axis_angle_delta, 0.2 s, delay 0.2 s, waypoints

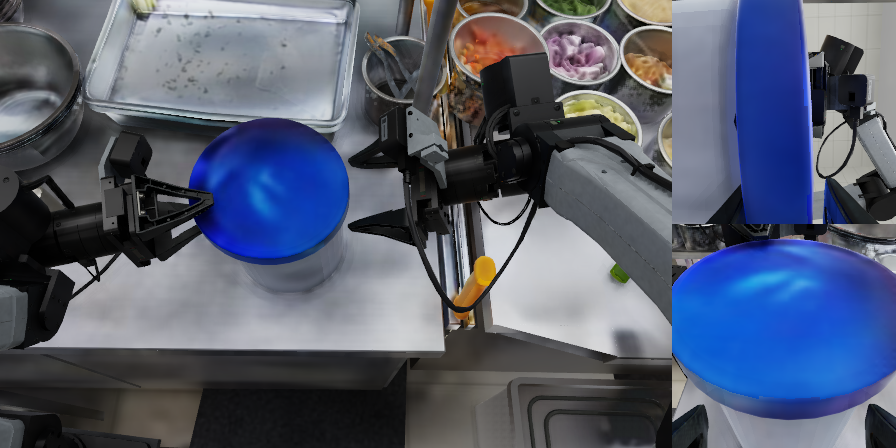R 309 -37 171, -8 92 -37, 100 10 2, 77. L 270 130 173, 34 -94 -2, -1 -2 100, 35. Camera 44 -37 667, 41 4 -91, 11 -99 0

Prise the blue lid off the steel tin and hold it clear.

right position: 0.0 -1.0 0.8; rotation: 0.23 -0.89 -0.39 0.8; gripper: 6.9
left position: 0.0 0.0 -0.1; rotation: -0.97 0.19 0.13 0.8; gripper: 2.7
